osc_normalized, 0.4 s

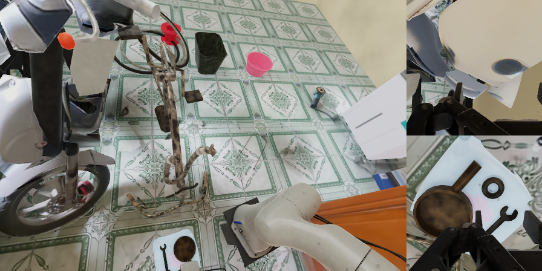R -95 -33 254, 10 6 -99, -54 84 0, 53. L 357 734 829, 46 -1 -89, 3 100 0, 87. Camera 81 -3 1218, 39 -34 -86, -37 -91 19

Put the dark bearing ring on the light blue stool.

[-0.003, 0.002, 0.000, 0.000, 0.000, 0.000, -0.20, 0.000, 0.000, 0.000, 0.000, 0.000, 0.000, -0.99]
